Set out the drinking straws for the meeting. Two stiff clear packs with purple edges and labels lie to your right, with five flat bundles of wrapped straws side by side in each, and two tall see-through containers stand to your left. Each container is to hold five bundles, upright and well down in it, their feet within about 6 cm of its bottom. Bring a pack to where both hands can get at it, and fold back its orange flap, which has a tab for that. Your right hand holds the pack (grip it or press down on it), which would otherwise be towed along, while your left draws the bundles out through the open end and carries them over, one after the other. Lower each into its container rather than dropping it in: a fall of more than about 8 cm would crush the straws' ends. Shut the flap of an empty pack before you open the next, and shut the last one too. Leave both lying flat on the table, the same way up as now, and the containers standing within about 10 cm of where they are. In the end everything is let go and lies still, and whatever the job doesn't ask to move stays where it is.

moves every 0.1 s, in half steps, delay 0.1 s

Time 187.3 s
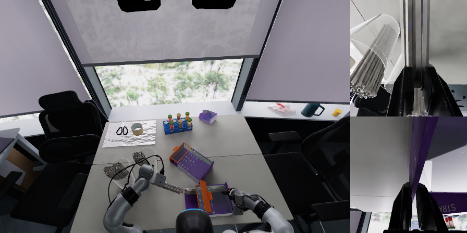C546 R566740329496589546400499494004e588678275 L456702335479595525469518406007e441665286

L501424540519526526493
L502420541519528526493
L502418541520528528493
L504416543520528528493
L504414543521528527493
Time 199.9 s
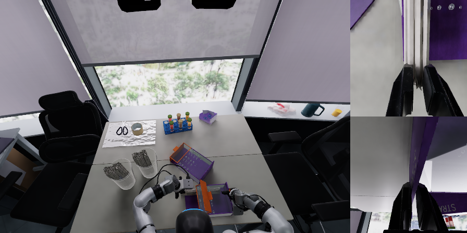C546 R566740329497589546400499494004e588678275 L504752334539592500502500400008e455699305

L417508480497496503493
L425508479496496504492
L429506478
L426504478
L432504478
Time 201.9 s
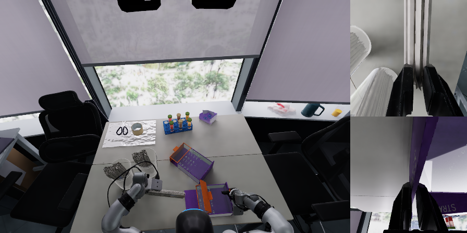C546 R566740329497589546400499494004e588678275 L455720327498600507495507400008e435678285

L497436527511526530492
L499438528510526529492
L500434533511526527492
L501432534514526528492
L503428536516526526492
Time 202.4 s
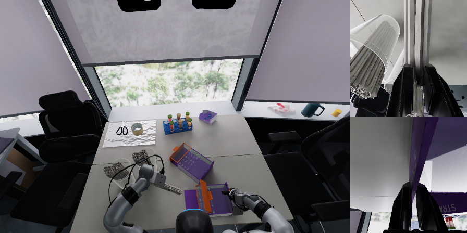C546 R566740329497589546400499494004e588678275 L457702335479595525470518406008e441665286

L502424538517526528492
L504420543520528528492
L504418543520528528493
L504416543520528528493
L505410541521528527492
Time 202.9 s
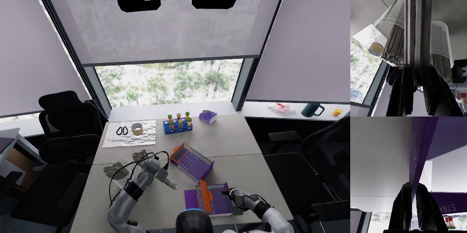C546 R566740329497589546400499494004e588678275 L459686344468585543446521418008e447658287

L505410541521530527493e536468497
L508408541523530525493e538466495
L505414541521530527493
L501424543519528526493
L499420544521528529493
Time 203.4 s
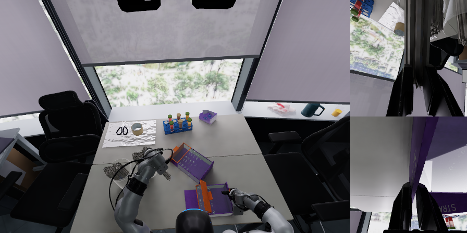C546 R566740329497589546400499494004e588678275 L462667353465569563425520437008e455652288

L495428545524524529493
L492438545524522529493
L485458546524518529493
L480476543521514527493
L477490537516508523492
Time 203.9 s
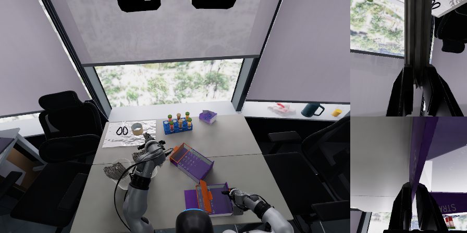C546 R566740329497589546400499494004e588678275 L463655363467549581411510457008e462650290

L482494522511504515493
L484496518509500513493
L489498518509502510492
L484498518509500510493
L484498518509502510493
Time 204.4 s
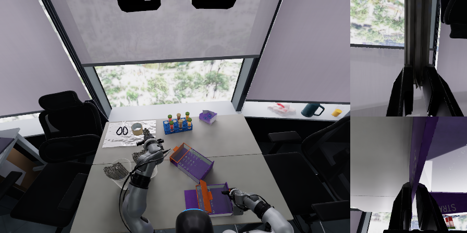C546 R566740329497589546400499494004e588678275 L461654368466539585408504462008e461651291

L485496516508502512493
L485496516508502512493
L485496513508500509493
L491498508504500504493
L490496504
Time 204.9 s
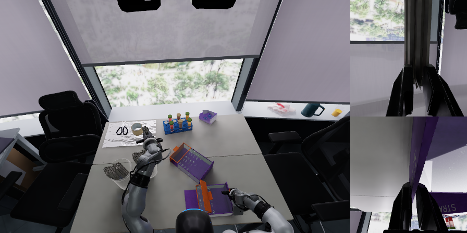C546 R566740329497589546400499494004e588678275 L460654372467532589406499465008e460652291

L490496501
L487496501
L490498498
L489498499
L493498498
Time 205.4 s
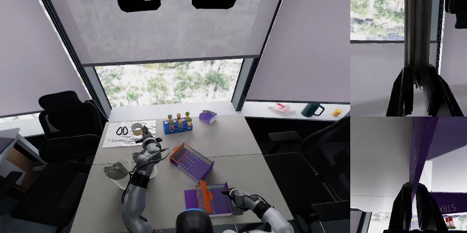C546 R566740329497589546400499494004e588678275 L459654372467532589406499465008e459652292

L494498500
hold
hold
hold
hold
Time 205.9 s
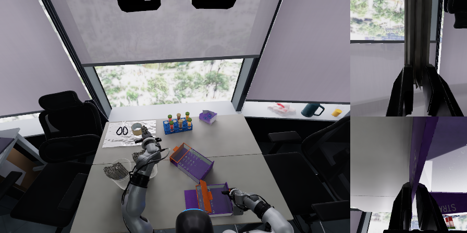C546 R566740329497589546400499494004e588678275 L458654372466531589407499464008e459653292

L500530503
L497560506499500499492
L501572507496500498492
L507574507
L508574509497502497492
L505564506
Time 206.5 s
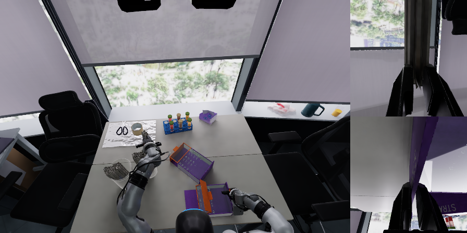C546 R566740329497589546400499494004e588678275 L457667373465534587407499463008e454656292

L504562507
L504568507500502497492
L504552504
L505548506500502497492
L504554507499502496492
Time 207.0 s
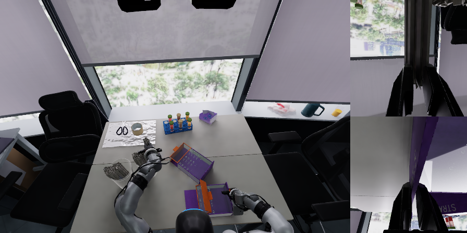C546 R566740329497589546400499494004e588678275 L456682375465537586407499463008e450661294

L503566506
L504560504500504494492
L501550501503504494492e483532508
L499544499505502493492e483532505
L504530499507502493492
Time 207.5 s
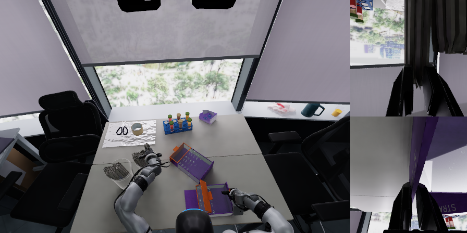C546 R566740329497589546400499494004e588678275 L454697375466540585407500463008e448667296

L508520500507502493492
L507512502506504495492
L506508500506504495492
L507500499504504496514
L508498500503502497513
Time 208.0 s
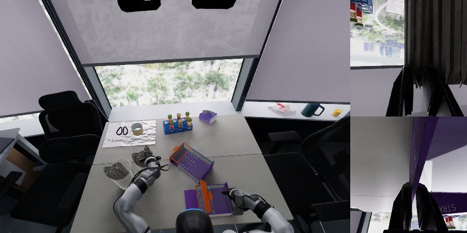C546 R566740329497589546400499494004e588678275 L454702375467539586407503463009e446670297

L508496500503502497510
L507494502
L506496500
L506498500
L515484475495496491500
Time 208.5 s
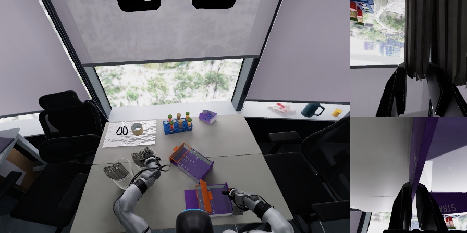C546 R566740329497589546400499494004e588678275 L454702375468538587407504463019e446670296

L524472449490488483500
L530468432485486478500
L542478430481484474500
L549484429480482472500
L539492448483486478500
